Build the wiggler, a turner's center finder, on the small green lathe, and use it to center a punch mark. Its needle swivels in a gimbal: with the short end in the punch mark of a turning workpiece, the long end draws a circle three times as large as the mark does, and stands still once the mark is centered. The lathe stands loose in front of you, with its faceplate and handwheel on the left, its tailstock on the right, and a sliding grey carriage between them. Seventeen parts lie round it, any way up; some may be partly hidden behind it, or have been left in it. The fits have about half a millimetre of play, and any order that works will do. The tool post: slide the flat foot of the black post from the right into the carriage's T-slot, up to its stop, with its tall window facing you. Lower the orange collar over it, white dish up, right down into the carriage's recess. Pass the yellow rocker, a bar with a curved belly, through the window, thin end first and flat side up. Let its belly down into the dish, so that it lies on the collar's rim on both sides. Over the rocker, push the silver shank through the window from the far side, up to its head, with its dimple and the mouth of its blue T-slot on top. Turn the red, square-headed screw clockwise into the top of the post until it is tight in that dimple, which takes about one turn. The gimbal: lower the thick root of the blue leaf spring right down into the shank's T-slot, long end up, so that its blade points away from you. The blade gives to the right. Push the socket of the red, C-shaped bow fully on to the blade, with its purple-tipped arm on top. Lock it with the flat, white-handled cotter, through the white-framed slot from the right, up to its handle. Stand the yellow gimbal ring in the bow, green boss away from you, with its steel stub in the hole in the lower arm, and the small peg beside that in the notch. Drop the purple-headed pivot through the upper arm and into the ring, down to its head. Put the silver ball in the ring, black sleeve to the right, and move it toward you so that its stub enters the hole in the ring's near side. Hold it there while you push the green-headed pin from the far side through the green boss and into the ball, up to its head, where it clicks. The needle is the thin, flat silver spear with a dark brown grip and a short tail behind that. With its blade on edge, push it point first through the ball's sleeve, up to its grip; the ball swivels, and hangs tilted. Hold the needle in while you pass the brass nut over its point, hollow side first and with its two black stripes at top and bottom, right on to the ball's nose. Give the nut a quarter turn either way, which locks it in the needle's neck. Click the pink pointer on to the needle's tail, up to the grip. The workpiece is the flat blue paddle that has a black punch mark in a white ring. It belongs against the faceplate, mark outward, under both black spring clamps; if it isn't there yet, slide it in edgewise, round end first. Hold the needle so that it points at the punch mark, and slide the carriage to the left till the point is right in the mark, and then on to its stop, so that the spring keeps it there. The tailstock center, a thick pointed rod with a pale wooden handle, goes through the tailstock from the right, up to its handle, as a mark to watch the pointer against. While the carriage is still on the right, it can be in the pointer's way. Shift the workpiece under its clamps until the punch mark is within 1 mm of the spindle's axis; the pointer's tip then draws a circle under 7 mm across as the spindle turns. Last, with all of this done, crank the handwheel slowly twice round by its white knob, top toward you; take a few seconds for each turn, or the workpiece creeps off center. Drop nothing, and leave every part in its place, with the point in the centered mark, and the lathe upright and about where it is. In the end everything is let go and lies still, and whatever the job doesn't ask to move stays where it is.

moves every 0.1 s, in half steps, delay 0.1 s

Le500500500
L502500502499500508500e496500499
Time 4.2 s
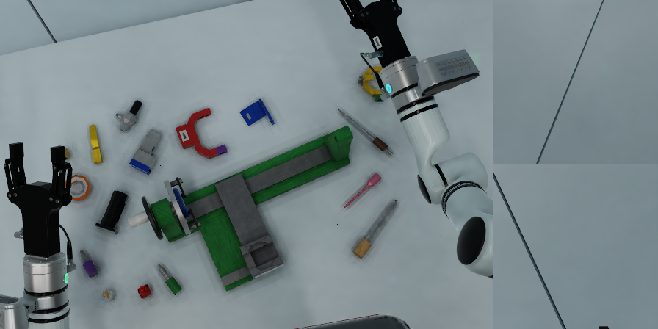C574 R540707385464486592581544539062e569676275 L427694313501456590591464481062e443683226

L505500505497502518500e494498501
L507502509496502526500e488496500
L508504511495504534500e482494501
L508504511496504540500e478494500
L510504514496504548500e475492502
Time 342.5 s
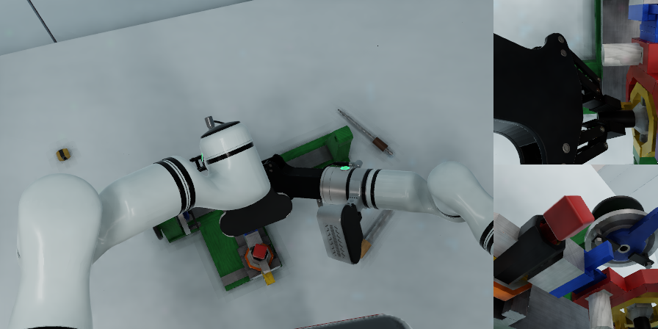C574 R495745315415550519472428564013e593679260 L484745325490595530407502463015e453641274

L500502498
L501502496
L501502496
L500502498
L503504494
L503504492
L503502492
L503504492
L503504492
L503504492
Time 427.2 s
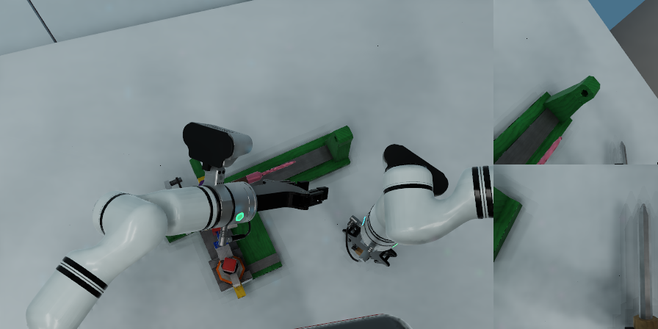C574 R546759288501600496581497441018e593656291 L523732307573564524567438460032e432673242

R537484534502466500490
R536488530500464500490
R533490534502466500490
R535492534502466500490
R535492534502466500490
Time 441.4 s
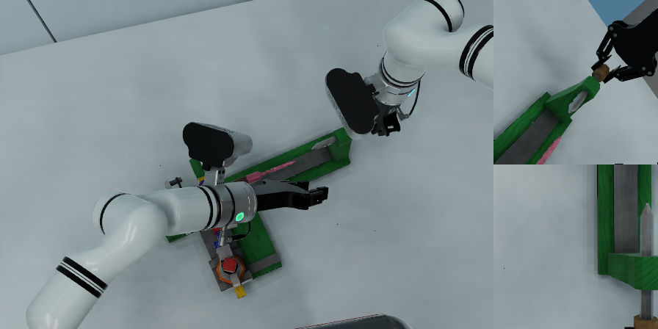C574 R549746338501600498461503592018e579639303 L523732307573564524567438460032e432673242

R486500496
R486500496
R485500494
R489500494
R487500494
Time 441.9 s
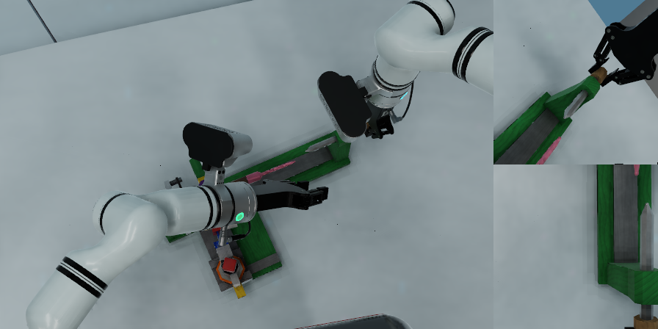C574 R547746337501600498461503592018e578639304 L523732307573564524567438460032e432673242

R485502494
R481502493
R481502493
R483498491
R500500500500500500490
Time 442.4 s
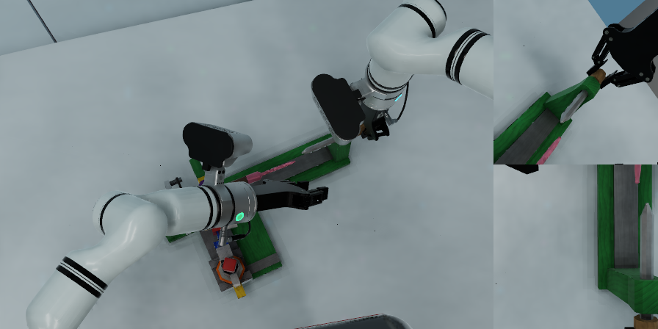C574 R545746337502600498461503592018e577639304 L523732307573564524567438460032e432673242

R500500500
hold
hold
hold
R492500497
R487500494
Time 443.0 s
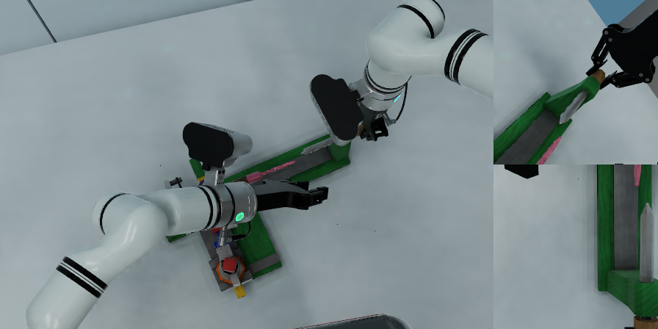C574 R545746337502600498461503592018e576639304 L523732307573564524567438460032e432673242

R488500496
R488500496
R488500496
R488500496
R489500494
R489500494
R500500500500500500490
hold
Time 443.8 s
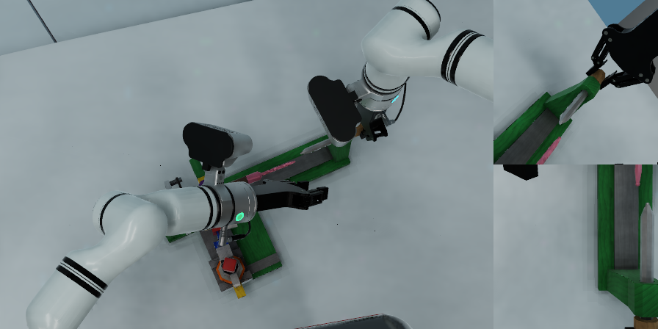C574 R545746337503600498461503592018e576639304 L523732307573564524567438460032e432673242

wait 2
R498500500
R496500499500498502490
R494500499
R494500497
R494502499
R494502499500502500490
hold
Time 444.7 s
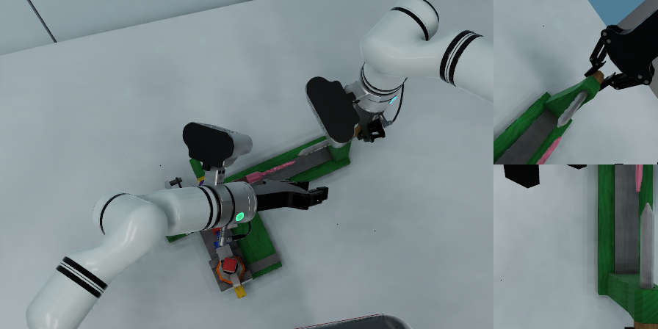C574 R544746336503600498461503592018e576639304 L523732307573564524567438460032e432673242

R500500500
hold
hold
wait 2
R500500500500500500514 L474494484505506505500
R500500500500500500510 L448490469511512510500
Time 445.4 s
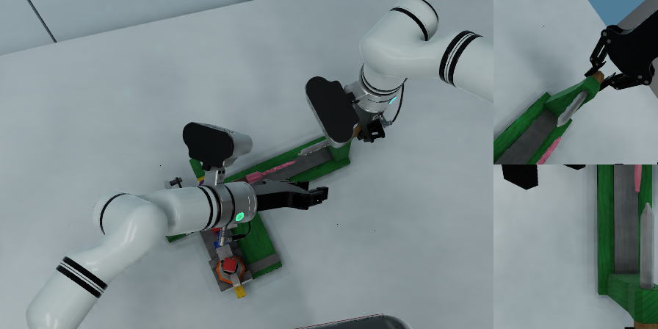C574 R544746336503600498461503592019e575639304 L522731306573564524567438458032e431672242

R500500500500500500508 L433494465510514512500
L457498479505508507500
L456496481505508507500
L446490473509514508500
L430492471510514512500
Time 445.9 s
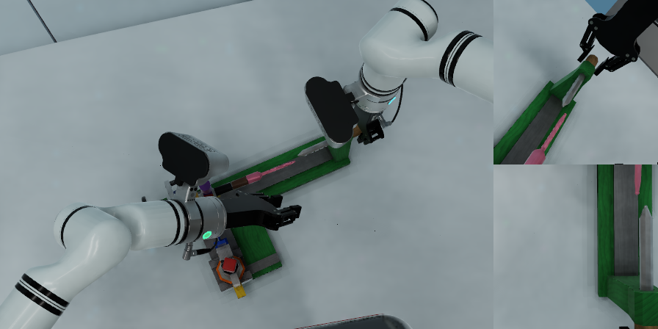C574 R543746336503600498461503592027e576639304 L510729299571567521566447446032e422669236

L456496481505506507500e466474486
R500484500 L456496485505508507500e465472488
R500466500 L440494482511514510500
R499456504 L426494480512514512500
R501472506 L456498485505508507500
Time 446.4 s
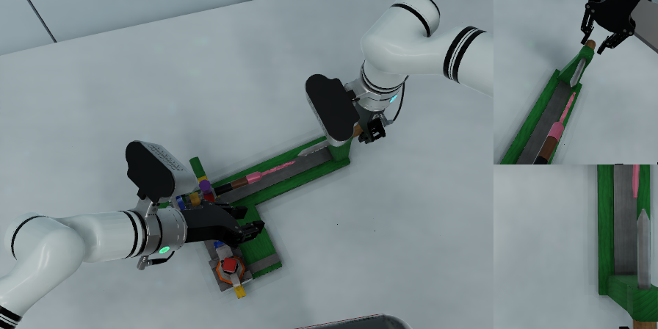C574 R543742336503600498462503592027e577637304 L496727294568571519562458434032e413662232

R494470501497500506500 L455498491505508507500
R485458494494500513500 L439496490509514508500
R485450495494500515500 L423498490510514512500
R498472498497500508500 L455500493505506507500e479472493
R493474495496502512500 L456500497505508507500e482472497
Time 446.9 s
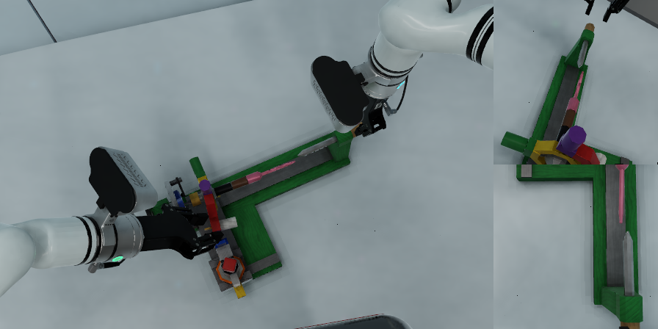C574 R540733335494600494461503592027e582632305 L482726291564574518558468425032e407656227

R482466489491500519500 L437498500509514509500
R481458491491500521500 L422498504510514512500
R495476495494502511500 L456500499505508505500
R493476495494502511500 L457502503503506505500
R481464491491500517500 L442504507509512508500
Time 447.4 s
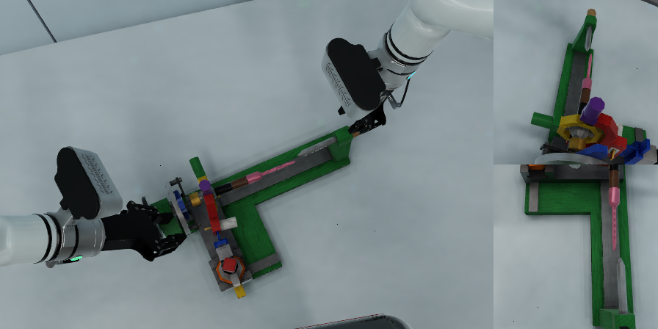C574 R535725332479597488460503592027e586630304 L468726291561577516550478416032e404651226

R481460493491502519500 L431502511511512510500
R493476495494502511500 L457500505505508507500e491480507
R502492498 L467500507503506505500e492482509
L466500509505506505500
L467502507503506505500
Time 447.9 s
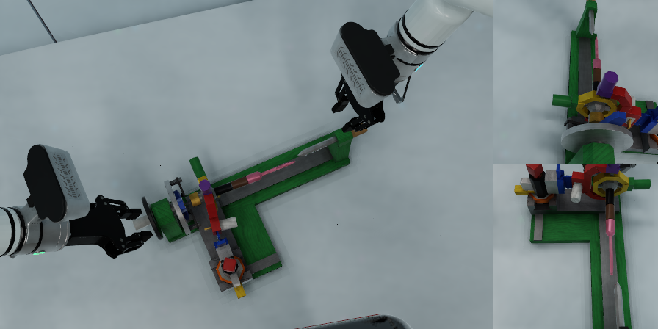C574 R532720331471594484461504592027e589630303 L455727293557580516544487411032e402648227

L475500506504506503500
L481498507504504503500
L485500504
L485500504502502502500
L487500504
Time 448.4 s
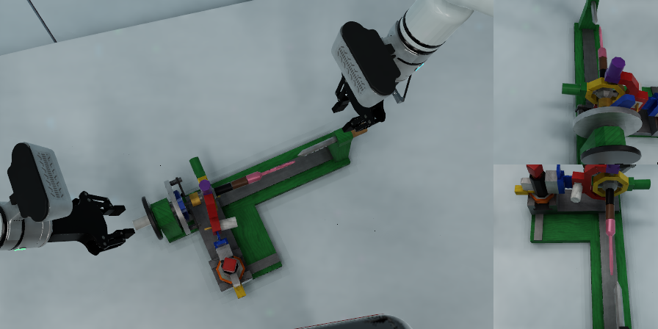C574 R533720331471594484461504592027e589630303 L450727294556581516541490409032e402647229

L487498504502502502500
L489498504502504502500
L489498502
L495498503
hold
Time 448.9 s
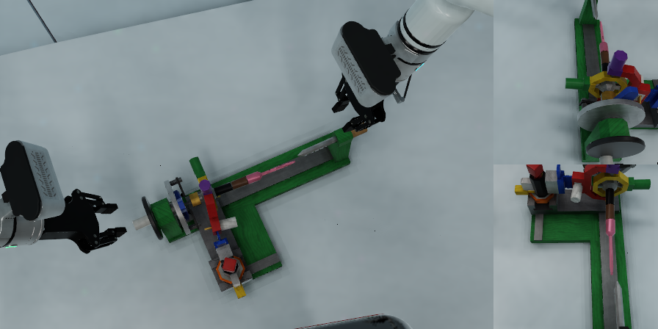C574 R533720331471594484461504592027e589630303 L448727295555582516539491409032e403647229

hold
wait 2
L504526503
L507552507
L513566506
L515564508
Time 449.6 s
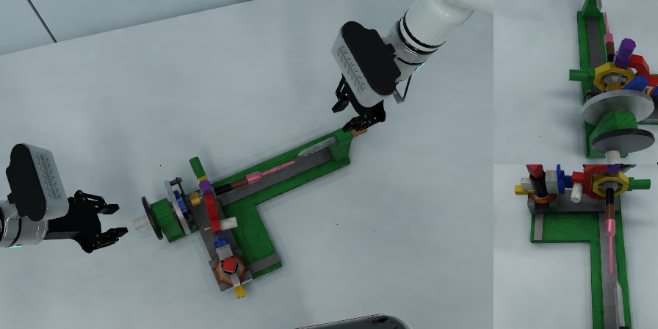C574 R533720331471594484461504592027e589630303 L448734296555582516540491409032e405650231

L515560506
L514552504
L512538504
L514530504
L515526505
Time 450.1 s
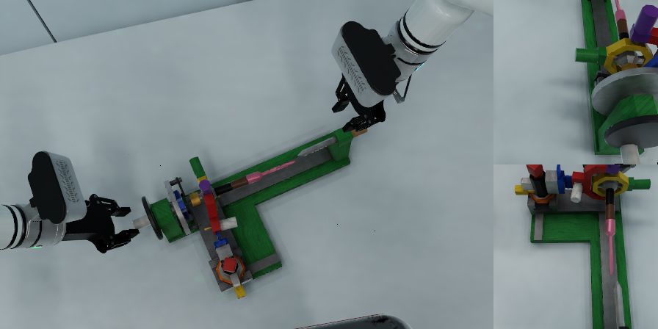C574 R533720331471594484461504592027e589630303 L450746298555582516540491409032e410657235

L514524502
L510518502
L510514500
L510512500
L510512500
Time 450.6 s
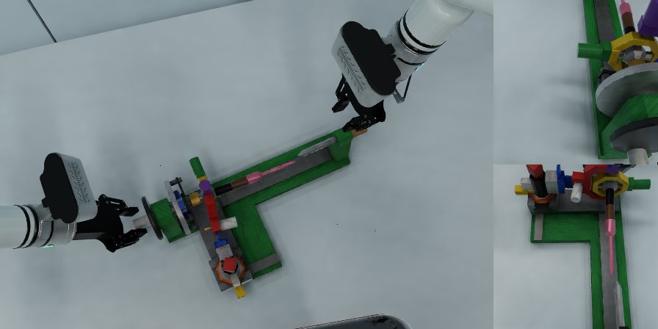C574 R533720331471594484461504592027e589630303 L452751298555582516540491409032e413659237

L510512502
L510512502
L508510501
L506506499
L502504498
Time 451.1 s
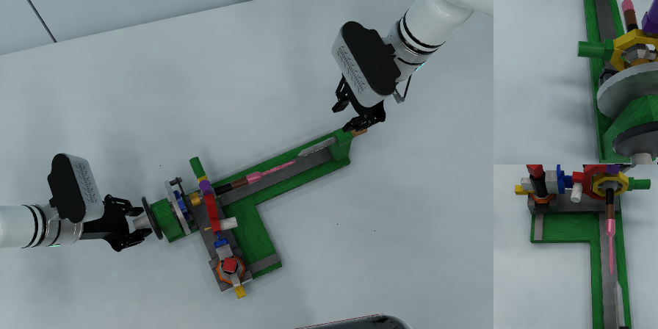C574 R533720331471594484461504592027e589630303 L454753299555582516540491409032e414661238

L502502498500502500467
L502502498500502500467
L504502499500500500481
L504502501502500500484
L502500500502500500484
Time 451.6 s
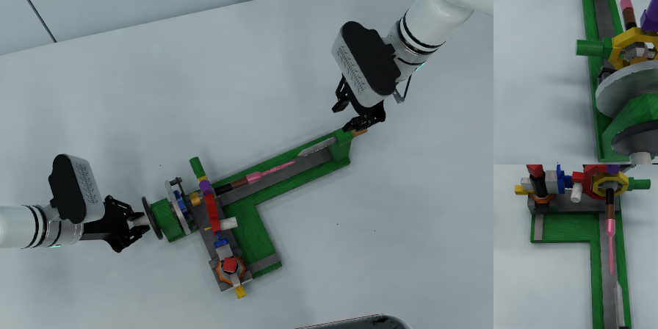C574 R533720331471594484461504592027e589630303 L454753298555582516539491408017e415661238

L502500502500500500484e497494504
hold
L501500504
L501500504
L501500504
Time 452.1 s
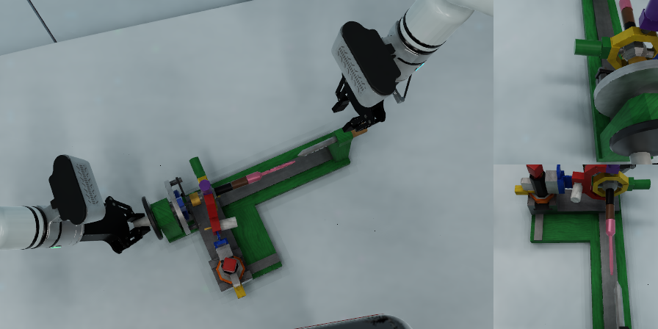C574 R533720331471594484461504592027e589630303 L454754298555582515539491409017e414660238

L501500504
L501500504
L501500504
L501500504
L496496510
L494490513
L494488515
L494486513
L494484511
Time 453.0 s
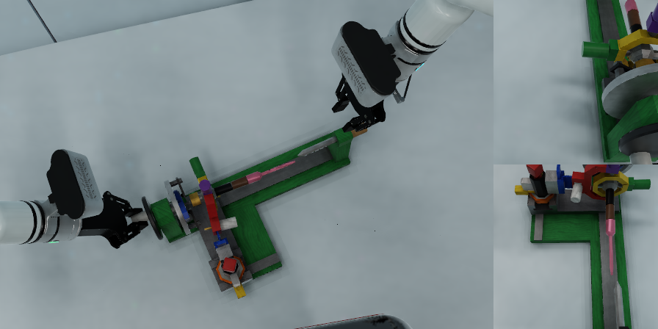C574 R533720331471594484461504592027e589630303 L453752301555582516539492409017e414659240

L494484509
L497484508
L497484506
L497482504
L497480504
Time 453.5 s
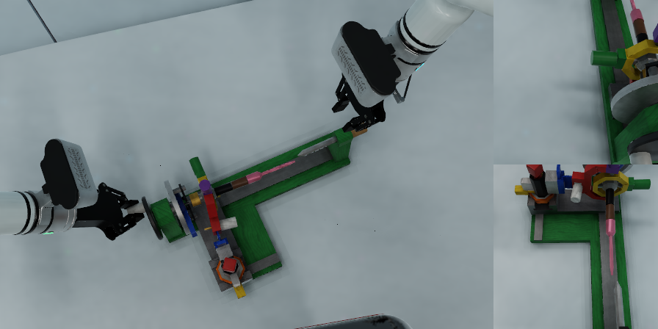C574 R533720331471594484461504592027e589630303 L452749303555582516540492409017e414657242

L500480500
L500482498
L500482498
L501482496
L501484494
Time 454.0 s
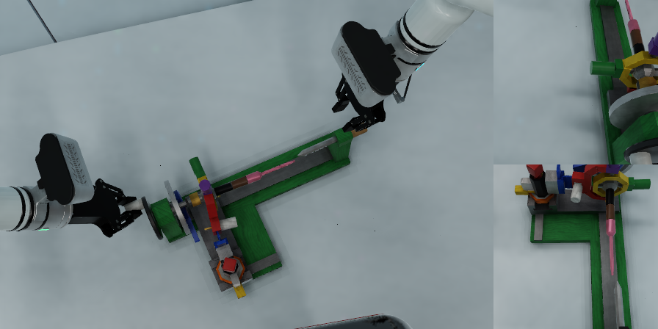C574 R533720331471594484461504592027e589630303 L452745303555582516540491409017e412655241

L503484492
L504484490
L504486490
L504488490
L504488488
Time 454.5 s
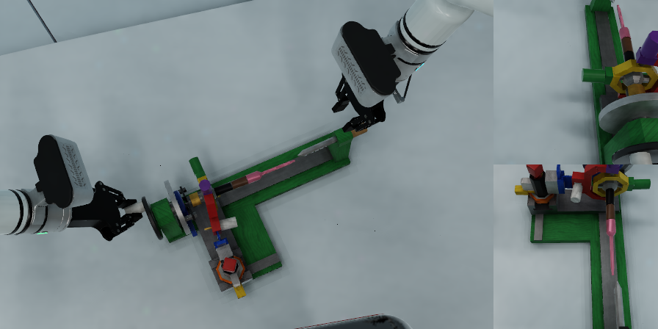C574 R533720331471594484461504592027e589630303 L452741301555582516539491409017e409654238

L504490486
L504492486
L504494486
L504496486
L506498487
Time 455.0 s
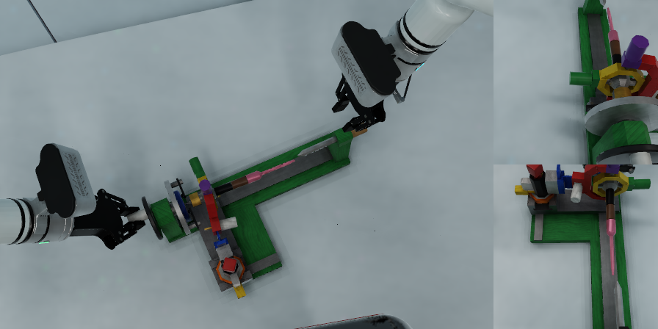C574 R533720331471594484461504592027e589630303 L454740298555582516539491409017e407653234

L506498485
L506500485
L506502485
L506504485
L506506485
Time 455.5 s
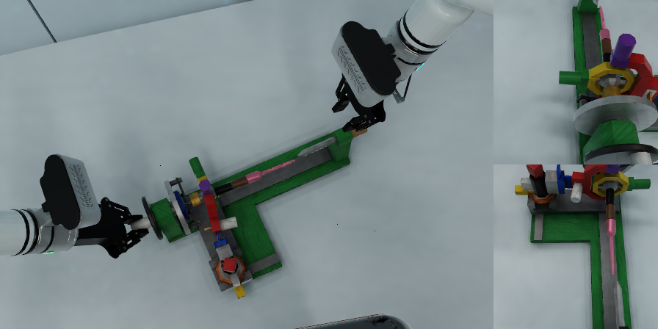C574 R533720331471594484461504592027e589630303 L455740294555582516539492408017e406653230

L506510485e495496493
L506512485e495496493
L504510490
L504512490
L504516490
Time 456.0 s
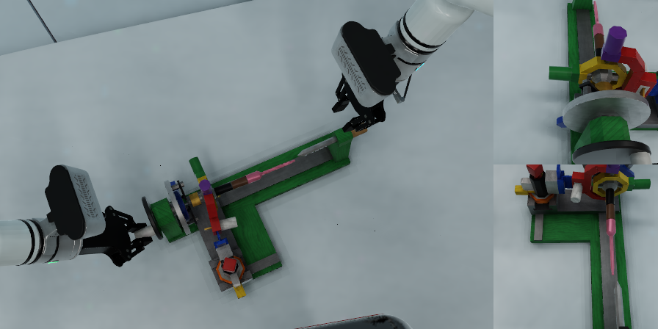C574 R533720331471594484461504592027e589630303 L457743292555582516540492409017e406653229

L503518492
L503518494
L500518498
L500518500
L500516502
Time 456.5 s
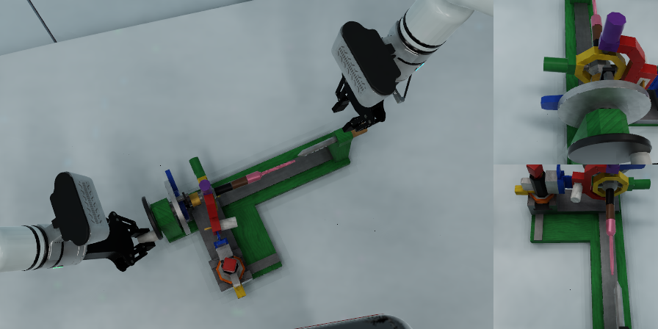C574 R533720331471594484461504592027e589630303 L457747291555582516539491409017e407656229

L497516504
L497516506
L496514510
L496514510
L494512511
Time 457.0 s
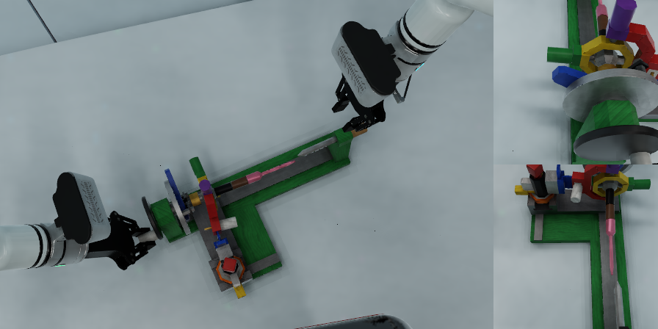C574 R533720331471594484461504592027e589630303 L456751292555582516539491409017e409658231

L494510513
L494508515
L494506515
L493504517
L491502519
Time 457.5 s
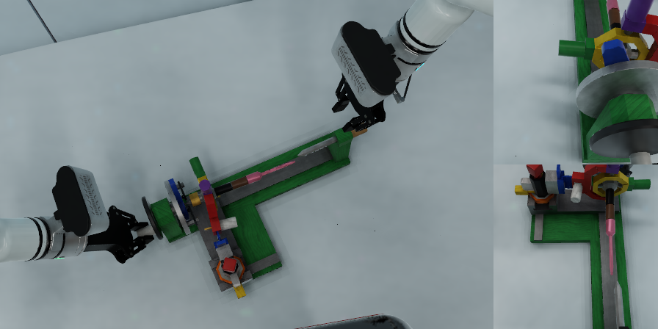C574 R533720331471594484461504592027e589630303 L455753295555582516539491409017e412659235

L491498519
L491496519
L491494519
L500500500
L500500500
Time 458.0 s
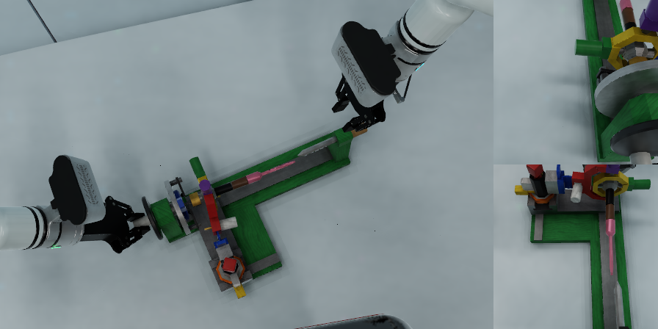C574 R533720331471594484461504592027e589630303 L454753298555582516539492408017e413659238

hold
hold
hold
hold
hold
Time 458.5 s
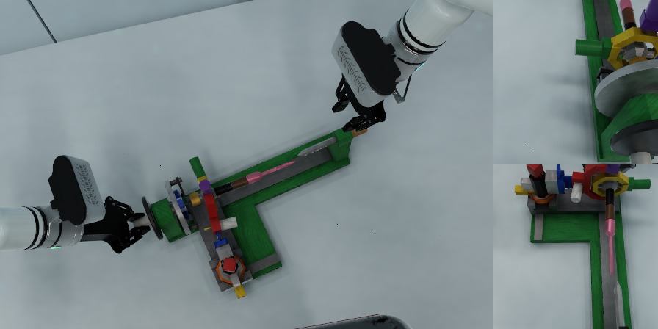C574 R533720331471594484461504592027e589630303 L454753298555582516539491409017e413659238

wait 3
L499496504
L497494508
L497492508
L499492506
L497492506
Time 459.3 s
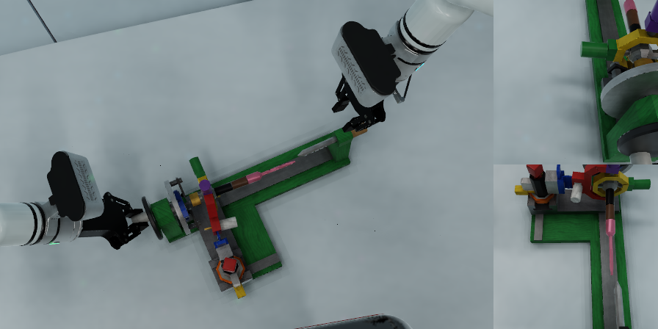C574 R533720331471594484461504592027e589630303 L453753300555582516539492408017e414659240

L497492506
L499492504
L499490506
L499490506
L499490504
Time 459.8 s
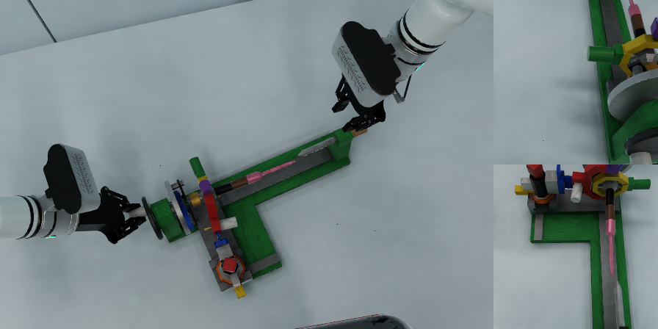C574 R533720331471594484461504592027e589630303 L452751302555582516539492408017e414658241

L499490504
L499490504
L499488504
L499488504
L500488502
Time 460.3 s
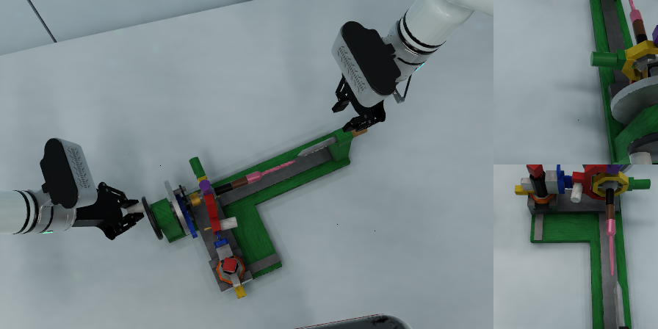C574 R533720331471594484461504592027e589630303 L452749303555582516539491408017e414657242

L500488502
L500488502
L500488500
L500488500
L500488500
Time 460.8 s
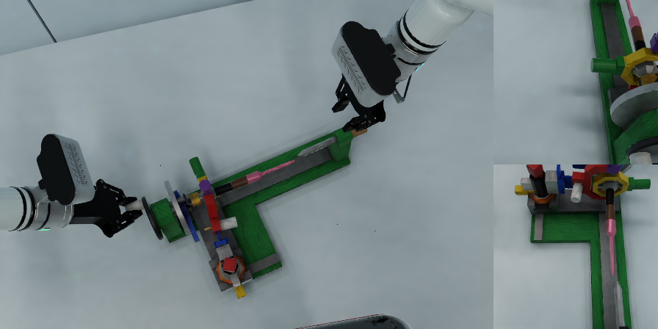C574 R533720331471594484461504592027e589630303 L451746303555582516539491408017e413655242

L500488498
L502488498
L502488498
L500490498
L503490496
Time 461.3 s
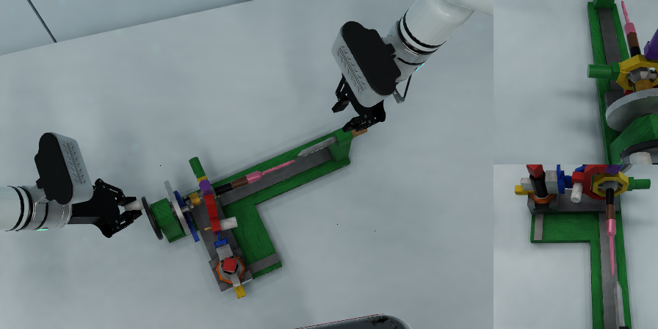C574 R533720331471594484461504592027e589630303 L452743303555582516539491408017e411654240

L503490496
L501492496
L503492496
L503490494
L503492496
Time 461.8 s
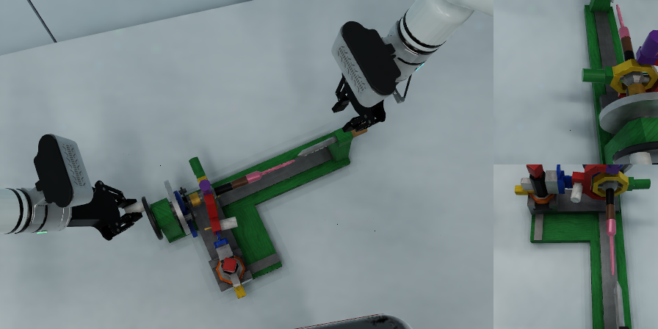C574 R533720331471594484461504592027e589630303 L452741301555582515539491408017e409653238

L503492494
L503492494
L503494494
L503494494
L503494492
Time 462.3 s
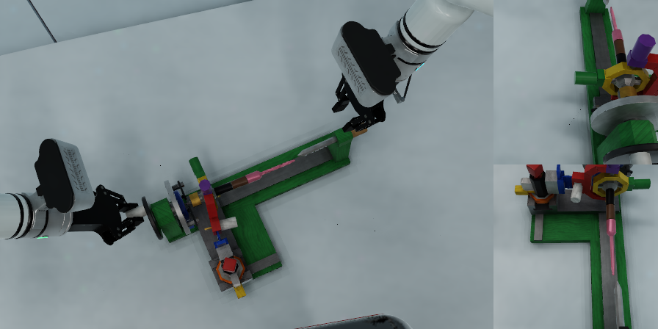C574 R533720331471594484461504592027e589630303 L453740299555582515539491408017e407652236

L503494494
L503496494
L503496492
L503496492
L503496492
